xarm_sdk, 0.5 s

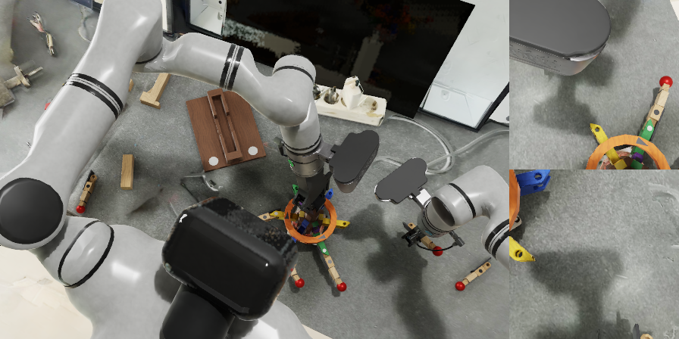R 379 -227 83, 17 -6 -98, 89 -43 18, 15. L 299 -21 170, -3 -26 -97, -99 15 0, 24. Camera 2 -65 1013, 32 19 -93, 51 -86 0
right.set_servo_cartesian([379.1, -226.7, 82.6, 169.9, -0.8, 64.4])
right.set_gripper_position(193)
left.set_servo_cartesian([298.9, -21.0, 170.1, -179.8, -15.0, -98.5])
left.set_gripper_position(311)

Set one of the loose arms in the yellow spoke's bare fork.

right.set_servo_cartesian([360.5, -192.8, 86.7, 179.3, -4.1, 81.9])
right.set_gripper_position(0)
left.set_servo_cartesian([297.9, -20.9, 170.1, -179.7, -15.0, -102.5])
left.set_gripper_position(0)
